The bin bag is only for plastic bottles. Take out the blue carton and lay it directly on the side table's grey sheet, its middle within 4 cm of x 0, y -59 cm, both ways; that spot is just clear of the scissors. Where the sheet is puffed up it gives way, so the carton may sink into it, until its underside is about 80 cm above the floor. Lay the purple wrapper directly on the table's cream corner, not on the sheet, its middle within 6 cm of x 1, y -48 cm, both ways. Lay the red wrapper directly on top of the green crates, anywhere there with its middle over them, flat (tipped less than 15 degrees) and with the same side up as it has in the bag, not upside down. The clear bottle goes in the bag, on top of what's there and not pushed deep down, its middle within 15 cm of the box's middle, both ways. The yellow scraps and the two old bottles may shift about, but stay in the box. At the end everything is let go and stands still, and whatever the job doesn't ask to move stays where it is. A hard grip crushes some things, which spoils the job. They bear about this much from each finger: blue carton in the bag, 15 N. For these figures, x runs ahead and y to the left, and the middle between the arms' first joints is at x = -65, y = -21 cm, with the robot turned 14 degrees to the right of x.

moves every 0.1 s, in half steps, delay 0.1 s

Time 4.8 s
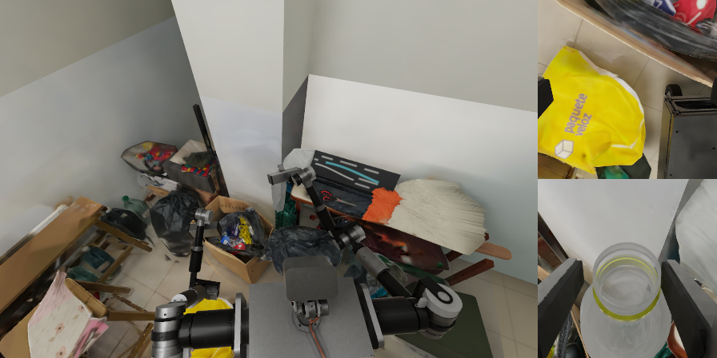C551 R505730448478567571596500529036e573739353 L411796382504600499600496503082e406777314

R500500500500500500492
R500500500500500500492
R500500500500500500492
R500500500500500500492
R500500500500500500492
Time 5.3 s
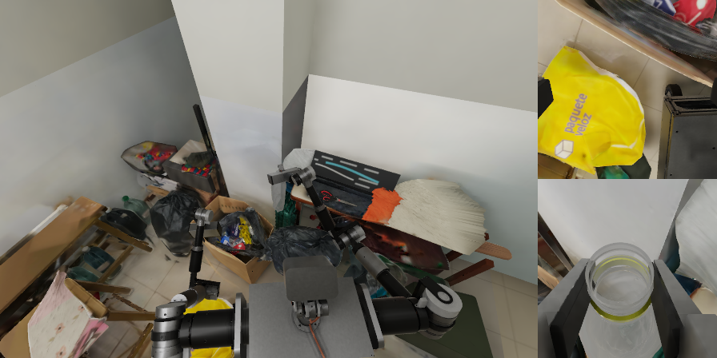C551 R505730448478567571596500529025e573739353 L411796382504600499600496503082e406777314

R500500500500500500492
R500500500500500500492
R500500500500500500495
R500500500500500500506
R500490496
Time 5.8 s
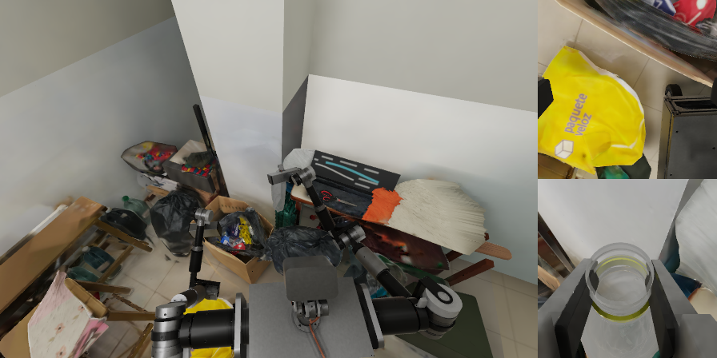C551 R505730448478567571596500529023e573739353 L411796382504600499600496503082e406777314

R501478490
R501474488
R499472488
R501472490
R501472490
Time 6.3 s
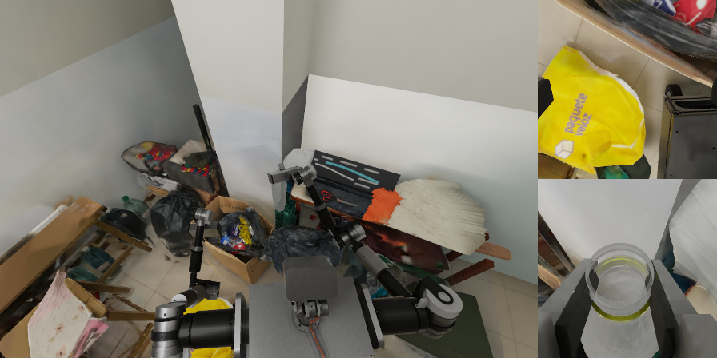C551 R506725446479567571596500529023e572737354 L411796382504600499600496503082e406777314

R499472488
R499472488
R498480492e505488510
R500492498e508494508
R502498500
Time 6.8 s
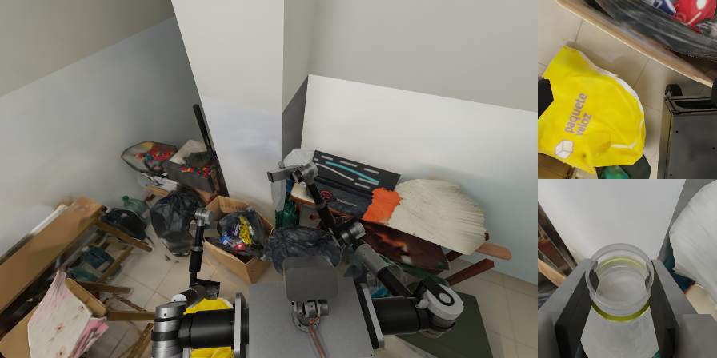C551 R505719443477567571595501530023e572734355 L411796382504600499600496503082e406777314

hold
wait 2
R508494494498498502500e506502502
R533480482494496506500e520502509
R568462466491492512500e541506516
R601444447489486513500e561508523
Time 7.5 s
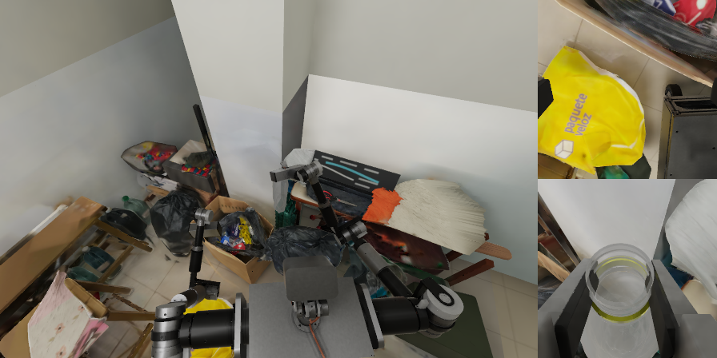C551 R509716440474568568595504532023e575734357 L411796382504600499600496503082e406777314

R630434429491482514500e575508526
R649432410497478512500e585508525
R658442394504476506500e591510521
R660456388510478499500e591506519
R650472390514482493500e585504513
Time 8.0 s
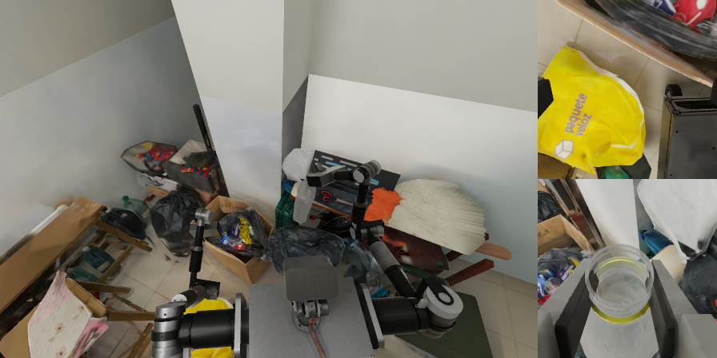C551 R549700412455568558584511553023e596736363 L411796382504600499600496503082e406777314

R629490403515486489500e574502508
R598500425513490489500e558502505
R558502455508494492500e536500502
R523502483e514500501
R506500498
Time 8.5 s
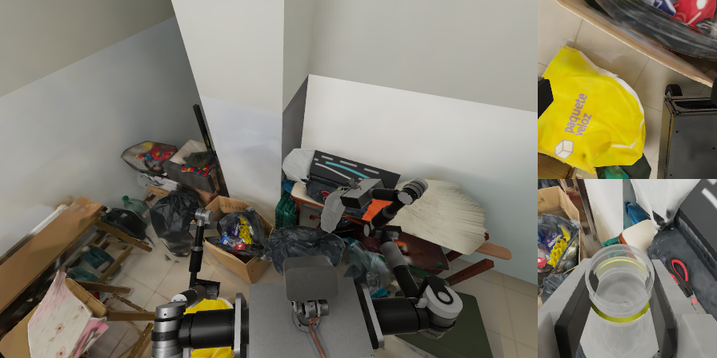C551 R570699395455566560580500561023e610736364 L411796382504600499600496503082e406777315

hold
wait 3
L506508506498498502500e500498504
L519530523494490508500e503494512
L534556540491482514500e505490520
L544580548489478521500e507486528
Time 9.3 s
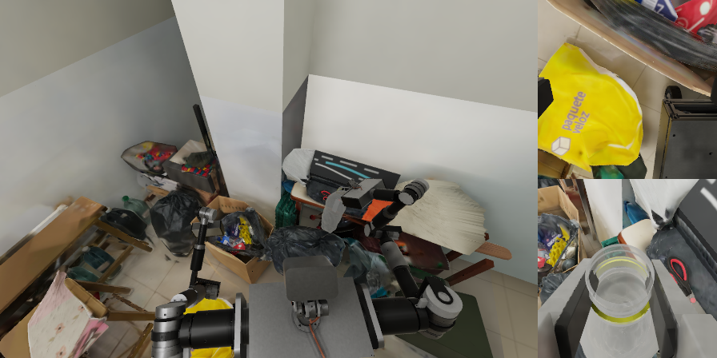C551 R571699395455566560580500561023e610736364 L414802387499600496599502512082e406776317

L545596550490476530500e510482535
L536602544494476536500e512480537
L522600535498476538500e512480535
L507588526502480536500e510480531
L497566518505486528500e509484522
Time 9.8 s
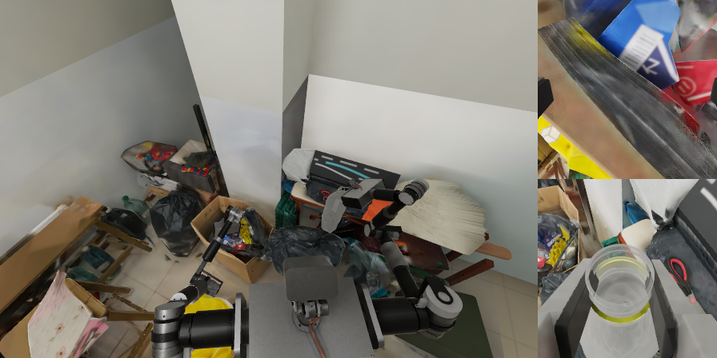C551 R571699395455566560580500561023e610736364 L422828397470595489589532534082e409772325

L495540512503492518500e505490514
L498514504502498506500e502496506
hold
hold
hold
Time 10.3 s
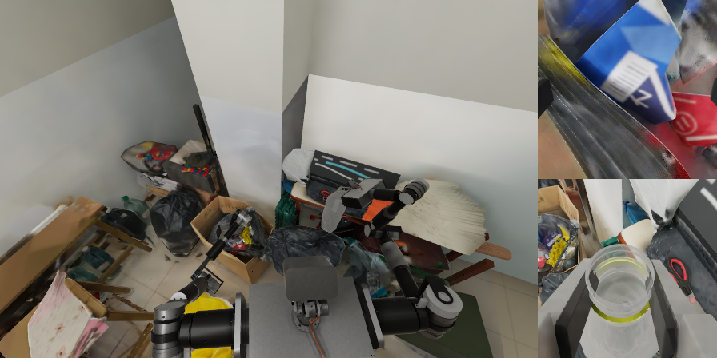C551 R571699395455566560580500561023e610736364 L422833399464593490585537537082e409770327

hold
L496510500
L490518499
L490518497
L490516497
L492516498
